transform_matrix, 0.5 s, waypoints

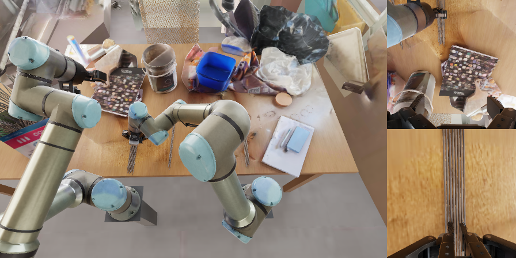R 314 286 24, 1 29 -96, 3 96 29, 11. L 378 355 423, 50 -3 -87, 1 100 -3, 88. Camera -174 -16 1038, 48 -1 -88, -2 -100 0
right matrix: -1.000 0.026 0.011 0.314 0.028 0.957 0.290 0.286 -0.003 0.290 -0.957 0.024; gripper: 0.011
left matrix: -0.868 0.012 0.496 0.378 -0.005 0.999 -0.032 0.355 -0.496 -0.030 -0.868 0.423; gripper: 0.088

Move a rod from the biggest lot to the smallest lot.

right matrix: -1.000 0.026 0.010 0.313 0.028 0.957 0.289 0.285 -0.002 0.289 -0.957 0.017
